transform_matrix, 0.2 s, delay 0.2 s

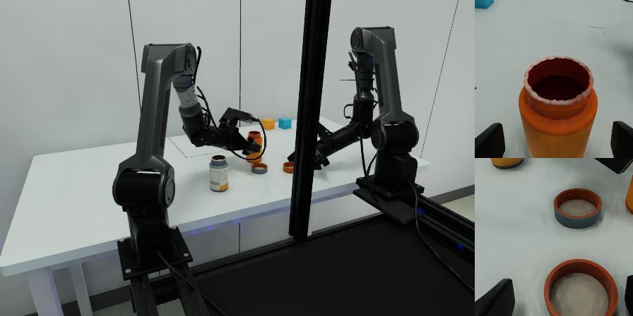R 222 -175 27, 27 83 -49, 95 -32 -2, 75. L 340 -72 63, 26 -86 -43, -96 -29 0, 73. Camera -546 377 446, 83 -39 -40, -42 -91 0
right matrix: 0.173 0.947 0.271 0.222 0.456 -0.321 0.830 -0.175 0.873 -0.020 -0.488 0.027; gripper: 0.075
left matrix: 0.127 -0.958 0.258 0.340 -0.414 -0.287 -0.864 -0.072 0.901 0.004 -0.433 0.063; gripper: 0.073

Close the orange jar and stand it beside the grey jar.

right matrix: 0.160 0.944 0.289 0.228 0.456 -0.331 0.826 -0.172 0.875 -0.001 -0.483 0.020; gripper: 0.072
left matrix: 0.130 -0.957 0.259 0.345 -0.406 -0.290 -0.867 -0.089 0.904 0.007 -0.426 0.051
